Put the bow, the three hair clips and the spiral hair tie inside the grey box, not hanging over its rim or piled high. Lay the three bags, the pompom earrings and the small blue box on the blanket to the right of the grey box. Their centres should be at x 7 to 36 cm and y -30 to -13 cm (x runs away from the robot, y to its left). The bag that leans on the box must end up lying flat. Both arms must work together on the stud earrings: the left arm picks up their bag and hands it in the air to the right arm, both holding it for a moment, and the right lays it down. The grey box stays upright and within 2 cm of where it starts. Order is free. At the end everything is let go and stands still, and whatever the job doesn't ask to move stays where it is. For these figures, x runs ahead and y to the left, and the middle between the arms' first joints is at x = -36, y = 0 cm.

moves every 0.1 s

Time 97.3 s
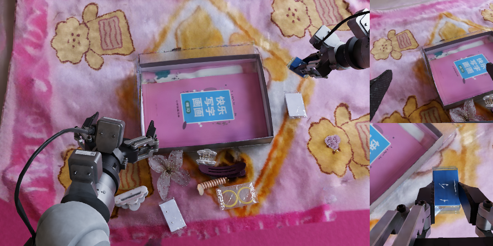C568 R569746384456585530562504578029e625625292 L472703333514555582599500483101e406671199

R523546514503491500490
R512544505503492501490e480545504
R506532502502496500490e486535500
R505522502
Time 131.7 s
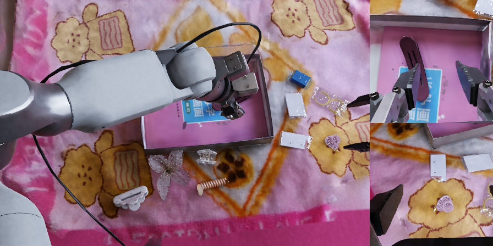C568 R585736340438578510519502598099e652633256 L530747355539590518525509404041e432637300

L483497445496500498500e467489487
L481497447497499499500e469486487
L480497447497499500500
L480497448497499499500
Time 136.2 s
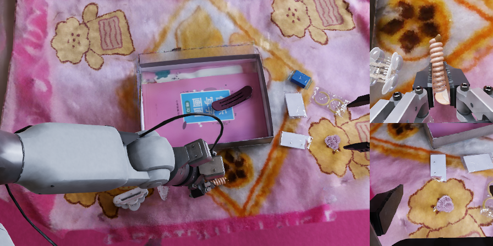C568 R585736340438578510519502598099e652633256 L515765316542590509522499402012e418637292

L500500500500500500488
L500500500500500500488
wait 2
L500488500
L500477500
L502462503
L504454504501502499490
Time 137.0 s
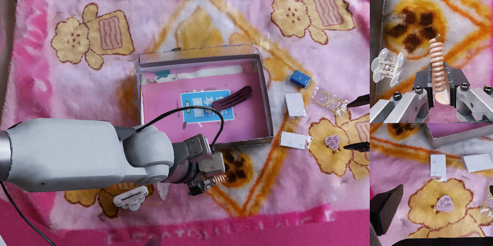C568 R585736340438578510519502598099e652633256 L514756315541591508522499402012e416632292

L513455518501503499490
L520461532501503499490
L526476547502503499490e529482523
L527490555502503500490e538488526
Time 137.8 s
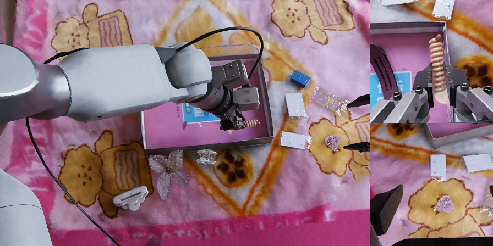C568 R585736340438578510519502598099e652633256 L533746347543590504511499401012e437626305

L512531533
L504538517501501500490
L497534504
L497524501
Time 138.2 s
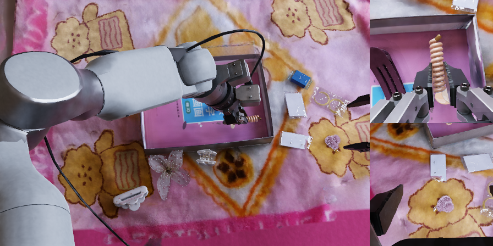C568 R585736340438578510519502598099e652633256 L535757353543590504510500400012e446634307

L499516502
L500515501
L499509500e501512497
L499504500e498508497
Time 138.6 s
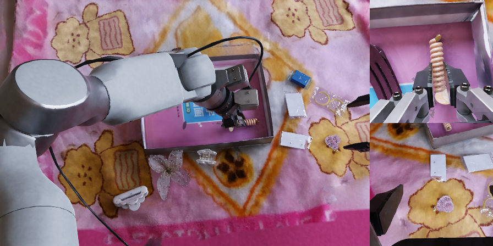C568 R585736340438578510519502598099e652633256 L535763353543590504509500400012e448638306

hold
hold
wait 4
L500499500500500501524
L500499500500500501524
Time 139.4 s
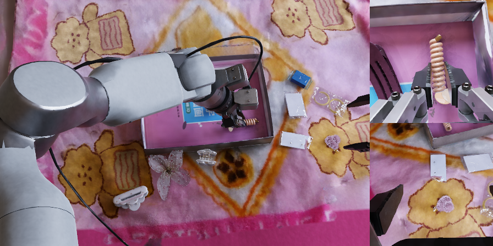C568 R585736340438578510519502598099e652633256 L534763353542591504510500401022e448639306

L501498500500500500521
L502498500500501499506
L502486500
L501474501
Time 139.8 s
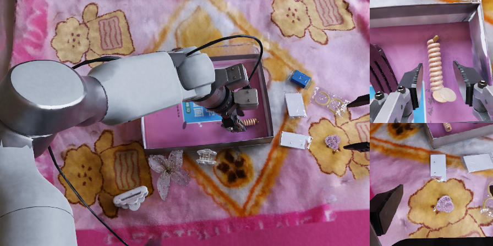C568 R585736340438578510519502598099e652633256 L534761353542591503509499400035e446637306

L496459497501502503500
L491452490500504506500e482466502
L479465477500505508500e477468498
L468482467501506508500
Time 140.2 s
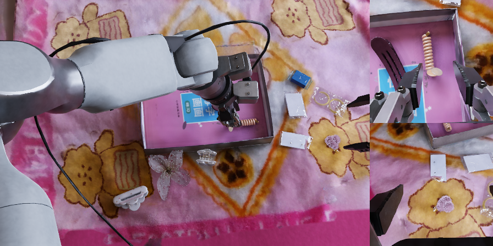C568 R585736340438578510519502598099e652633256 L527747348534594502505500400035e439626306

L460499458500507509509
L460504458499506509509
L469507467499505507509
L477509475500504506500e500483501
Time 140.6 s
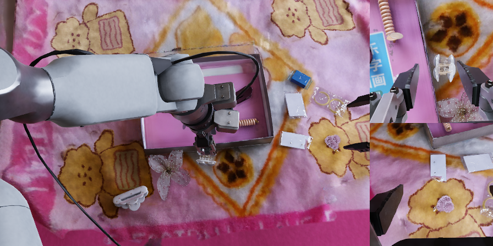C568 R585736340438578510519502598099e652633256 L513749333523597499499499400045e432620303

L488505487500502503500e505486503
L495501494
hold
hold
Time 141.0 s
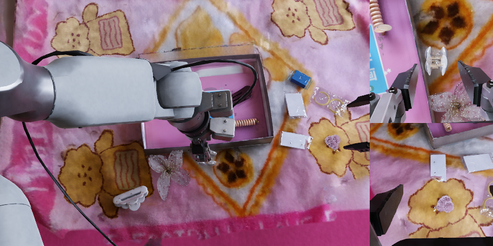C568 R585736340438578510519502598099e652633256 L511750331521598499497499400046e433617304

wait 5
L500502500500500501500
L500505499500501502500
L500508499
L500509499501501502500e517493506
L499510498500500503500e520491507
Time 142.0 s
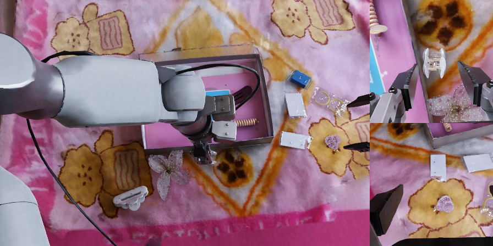C568 R585736340438578510519502598099e652633256 L512752330520598499497499400046e436617305

L498508499500501504500
L498508502
L499508500
L499509498e511498503
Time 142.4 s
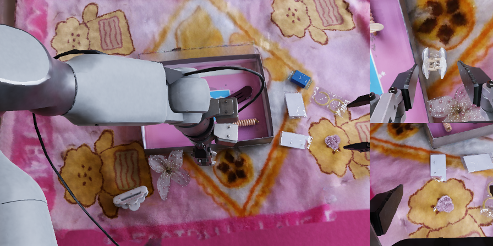C568 R585736340438578510519502598099e652633256 L512755330517598498496499400046e440616307

L499510497500501501500e514496504
L498506500
L498505502
L500506501
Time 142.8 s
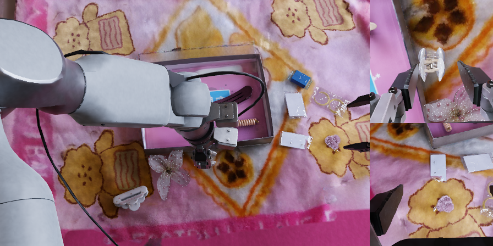C568 R585736340438578510519502598099e652633256 L511757330516599499495500400046e443615308

L500509499
L500510497
L500509498e508502502
L500509498e508501502
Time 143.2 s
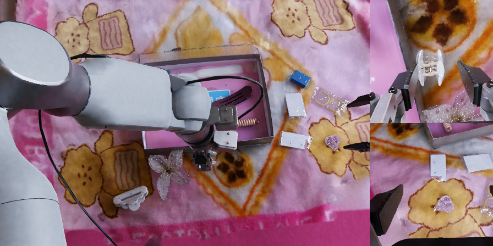C568 R585736340438578510519502598099e652633256 L512760329517599498495499400046e445617308

L499508499
L499508500
L500506498500500500460
L500503498500500500460
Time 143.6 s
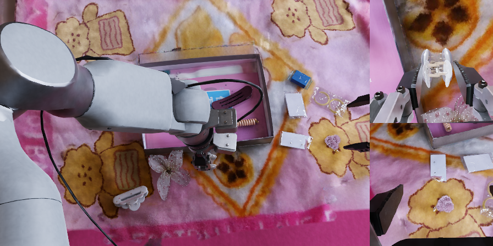C568 R585736340438578510519502598099e652633256 L511762329516599499495500400036e446618309

L500501499500500500465
L500501499500500500471
L500501499500500500472
L500501499500500500472
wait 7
L500490499
L500480499
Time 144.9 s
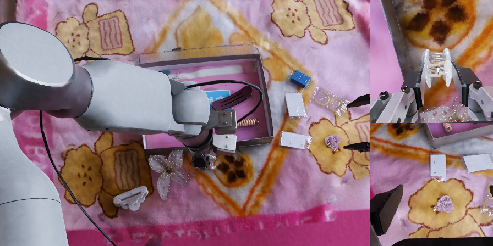C568 R585736340438578510519502598099e652633256 L511762328516599499495500400029e445618309

L501467502500499500490
L502460504500497500490
L504457515501496500490
L506457526501495500490
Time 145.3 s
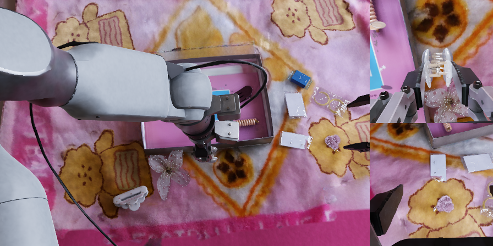C568 R585736340438578510519502598099e652633256 L511747330516599498500498400029e443608307

L509472542501494499490e513481501
L509488554502493499490e522495505
L505512552502493501490
L503527543501493501490
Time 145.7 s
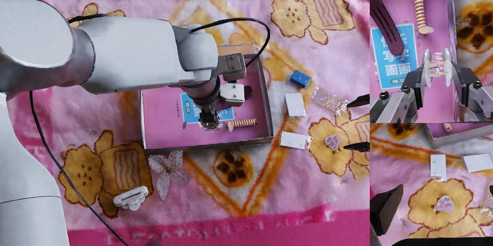C568 R585736340438578510519502598099e652633256 L514743346516599501508500400029e448606309

L502535521500494500490
L499533510500495500490
L499524502
L501517502
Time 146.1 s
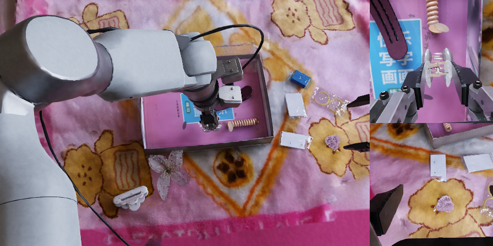C568 R585736340438578510519502598099e652633256 L515756351516599501514499401029e453617310

L500513503
L500513502
L499508502
L500502502
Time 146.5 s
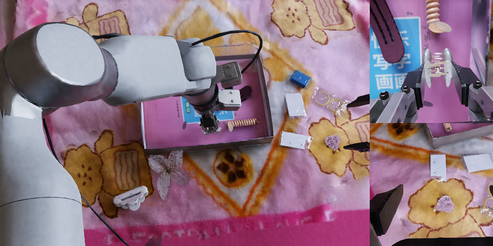C568 R585736340438578510519502598099e652633256 L515760350516599501514499401029e454620311

L500499503
L500499503
L500499503
L500499503
hold
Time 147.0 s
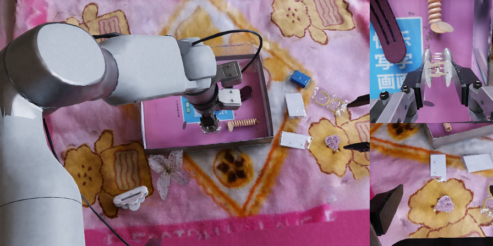C568 R585736340438578510519502598099e652633256 L515760351516599501514499401029e454620311

hold
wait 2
L500499500501500500518
L500499500501500500518
L500499499500500500516
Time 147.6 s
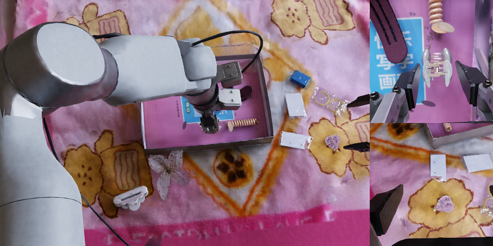C568 R585736340438578510519502598099e652633256 L515760351516599502514500401043e454620311

L499499500500500500505
L499488500
L499477500
L493466494500498498500
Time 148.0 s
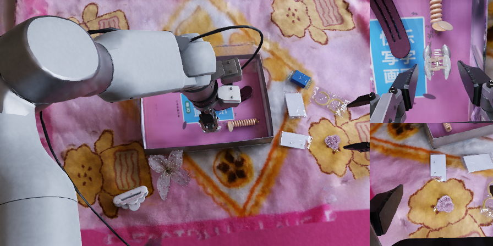C568 R585736340438578510519502598099e652633256 L514754351516599503514500401046e451616310

L488461486500497496500
L474474474501496495500
L468488464501496493500
L462499455499496493505
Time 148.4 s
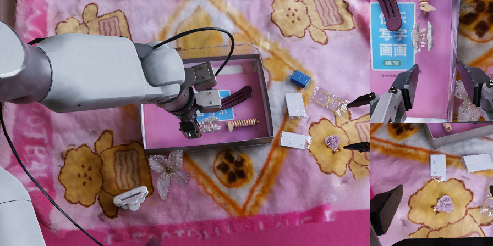C568 R585736340438578510519502598099e652633256 L503746342524597506520501402046e433608303

L460501456499497494505
L462499458500497494507
L461499458500496494500
L462499458500495494505
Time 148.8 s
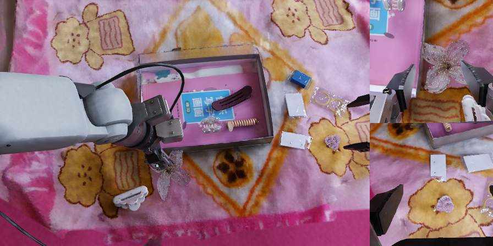C568 R585736340438578510519502598099e652633256 L489746328530595508524501403053e415606293

L461500458500495494500
L463503459501496494505
L463507461501496494500e459508453
L471510468500496495500e469510461
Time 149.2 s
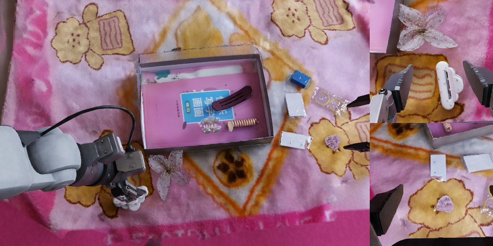C568 R585736340438578510519502598099e652633256 L473748312538591513530501405058e398607274

L479511476499496496500
L491507486
L496503494
hold
